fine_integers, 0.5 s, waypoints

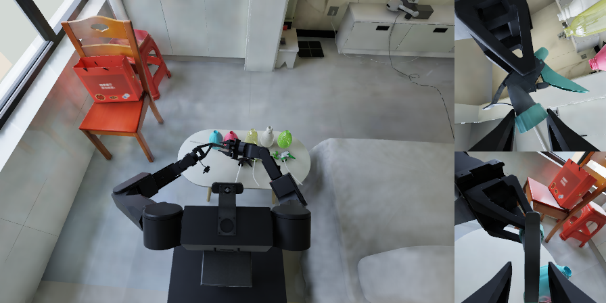R 464 37 226, 33 90 -29, 87 -17 46, 37. L 472 91 227, 56 -80 21, 46 9 -88, 32. Camera -168 -9 1261, 50 1 -86, 1 -100 -1
46401,3705,22568,-14527,-16879,-15537,3678,47179,9147,22737,-1336,15851,-17060,3248

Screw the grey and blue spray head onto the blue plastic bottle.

46623,4055,22225,-14579,-16868,-15498,3299,47173,9148,22728,-1347,15852,-17063,1471
